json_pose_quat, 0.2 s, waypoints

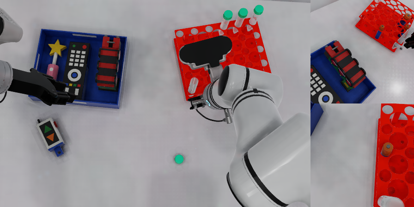R 424 -84 47, 20 5 -98, 26 -97 0, 16. L 404 210 189, 8 -55 -83, -71 -62 34, 32. Camera 172 31 932, 27 0 -96, 0 -100 0
{"right": {"position": [0.424, -0.084, 0.047], "rotation": [0.013, -0.986, -0.129, -0.105], "gripper": 0.016}, "left": {"position": [0.404, 0.210, 0.189], "rotation": [0.250, 0.887, -0.359, 0.145], "gripper": 0.032}}

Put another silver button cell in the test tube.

{"right": {"position": [0.424, -0.084, 0.033], "rotation": [0.011, -0.986, -0.131, -0.101]}, "left": {"rotation": [0.250, 0.887, -0.360, 0.146]}}
